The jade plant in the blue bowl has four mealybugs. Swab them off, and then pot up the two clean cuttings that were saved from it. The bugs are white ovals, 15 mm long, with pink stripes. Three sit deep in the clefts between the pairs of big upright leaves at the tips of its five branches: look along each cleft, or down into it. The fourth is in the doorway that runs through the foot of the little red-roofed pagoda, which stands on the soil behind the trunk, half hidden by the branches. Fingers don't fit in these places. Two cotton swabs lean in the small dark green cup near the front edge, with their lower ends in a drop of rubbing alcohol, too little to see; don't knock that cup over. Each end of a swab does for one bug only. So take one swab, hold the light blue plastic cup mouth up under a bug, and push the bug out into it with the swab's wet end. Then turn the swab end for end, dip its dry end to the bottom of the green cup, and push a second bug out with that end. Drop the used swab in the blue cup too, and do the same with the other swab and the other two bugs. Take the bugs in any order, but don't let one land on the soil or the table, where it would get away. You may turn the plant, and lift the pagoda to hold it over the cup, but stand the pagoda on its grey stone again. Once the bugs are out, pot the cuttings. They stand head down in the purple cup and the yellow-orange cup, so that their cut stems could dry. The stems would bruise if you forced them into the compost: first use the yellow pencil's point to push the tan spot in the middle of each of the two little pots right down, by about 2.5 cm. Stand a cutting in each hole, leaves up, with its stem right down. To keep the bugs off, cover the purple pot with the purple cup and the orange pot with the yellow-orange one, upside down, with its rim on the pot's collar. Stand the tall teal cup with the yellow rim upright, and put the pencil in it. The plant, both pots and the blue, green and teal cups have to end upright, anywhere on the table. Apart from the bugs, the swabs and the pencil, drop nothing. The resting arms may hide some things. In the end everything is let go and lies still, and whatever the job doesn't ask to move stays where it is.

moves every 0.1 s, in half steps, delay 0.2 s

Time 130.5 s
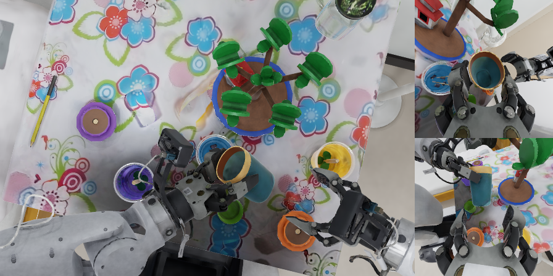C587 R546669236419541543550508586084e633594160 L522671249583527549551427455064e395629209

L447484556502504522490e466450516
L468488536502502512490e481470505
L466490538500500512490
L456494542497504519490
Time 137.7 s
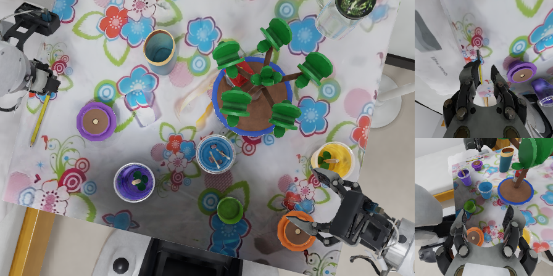C587 R546669236420541543550508586084e633594159 L431699289503600508594500467021e386605225

L487514498494498503500
L489512498494498503500
L492512499
L491512497496498503500
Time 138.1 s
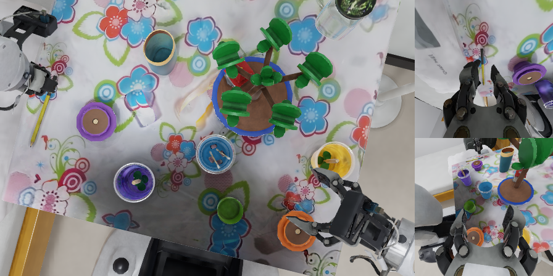C587 R546669236420541543550508586084e633594159 L428702289501600503595500468021e388607226

L489512496494498503500
L493508497
L496502501
hold
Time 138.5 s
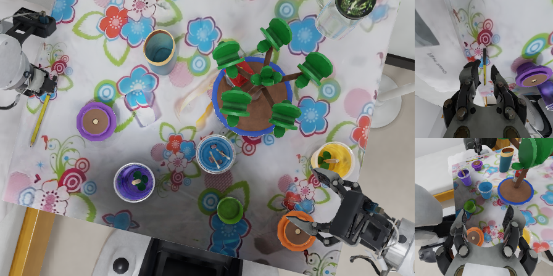C587 R546669236420541543550508586084e633594159 L427704289499600501595501470021e389609226

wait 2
L500504498
L500508498
L500514498
L500518500
L500520498
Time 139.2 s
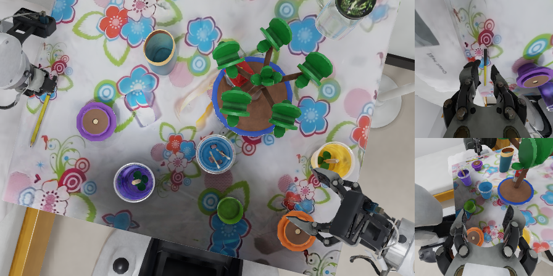C587 R546669236420541543550508586084e633594159 L427705289499600501595501470021e389609227

L500520498
L500518498
L500512498
L500510498
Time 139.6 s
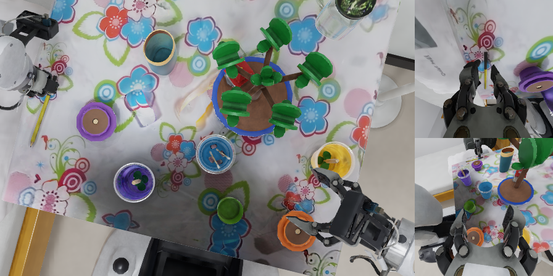C587 R546669236420541543550508586084e633594159 L427709289499600501595501470021e390611227

L500514500
L500512498
L500508498
L500506500
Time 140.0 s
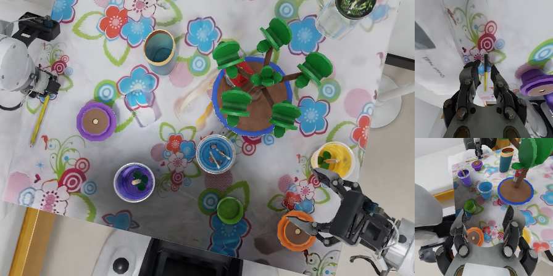C587 R546669236420541543550508586084e633594159 L427711289499600501595501470021e391612227

L500506500500500500492
L500504498500500500492
L500502500500500500488
L500500498500500500490
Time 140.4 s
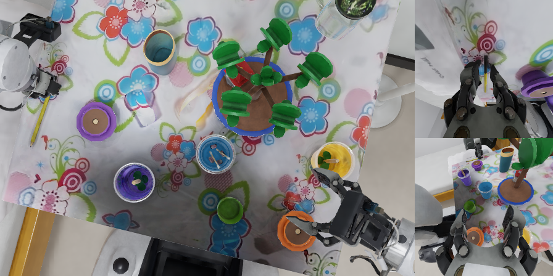C587 R546669236420541543550508586084e633594159 L427712289499600501595501470014e391612227

L500500498500500500492
hold
hold
hold
